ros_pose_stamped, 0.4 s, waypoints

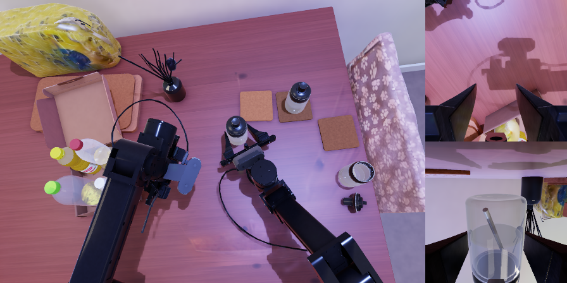R 535 22 79, 88 45 -13, -45 89 0, 62. L 397 186 170, 5 0 -100, -93 37 -5, 49. Camera 298 -5 851, 25 12 -96, 1 -99 -12
right_pose: {position: {x: 0.5353, y: 0.0217, z: 0.0788}, orientation: {x: -0.175, y: 0.731, z: 0.153, w: 0.641}}
right_gripper: {position: 0.0619}
left_pose: {position: {x: 0.3969, y: 0.1864, z: 0.1697}, orientation: {x: -0.561, y: 0.827, z: -0.014, w: 0.021}}
left_gripper: {position: 0.0495}

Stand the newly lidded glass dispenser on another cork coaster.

right_pose: {position: {x: 0.6082, y: -0.0184, z: 0.0819}, orientation: {x: -0.107, y: 0.740, z: 0.097, w: 0.657}}
right_gripper: {position: 0.0206}
left_pose: {position: {x: 0.4002, y: 0.1993, z: 0.1689}, orientation: {x: -0.580, y: 0.814, z: -0.012, w: 0.011}}
left_gripper: {position: 0.0496}
